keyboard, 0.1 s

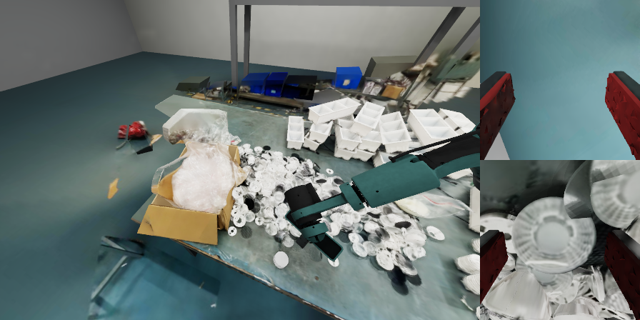R 245 571 200, 35 89 30, -65 0 76, 51. L -725 311 111, -73 68 6, 67 70 25, 46. Base. Camera 600, 0 72 70, 100 0 0

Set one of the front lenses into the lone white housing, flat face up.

R> f1 L> x2
